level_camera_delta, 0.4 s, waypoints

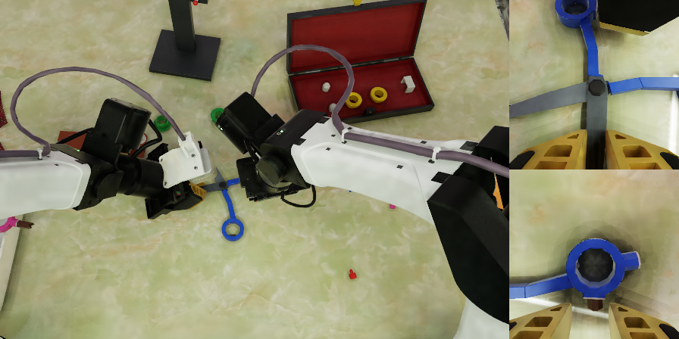R 47 692 299, -5 96 26, 97 -1 23, 24. L -68 691 286, 68 71 16, 24 -1 -97, 13. Camera 707, 3 91 42, 100 -4 0

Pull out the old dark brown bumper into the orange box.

R502499502500501500499 L500500499500500500487
